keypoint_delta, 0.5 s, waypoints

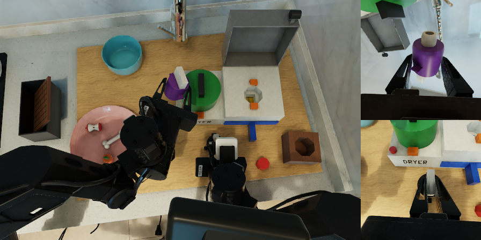R 87 614 130, -1 52 86, 100 0 1, 12. L -7 494 229, 22 23 95, -93 -24 27, 45. Camera 702, 0 95 30, 100 0 0

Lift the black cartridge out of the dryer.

R501501500429502498567502502 L499500501542511488458489512
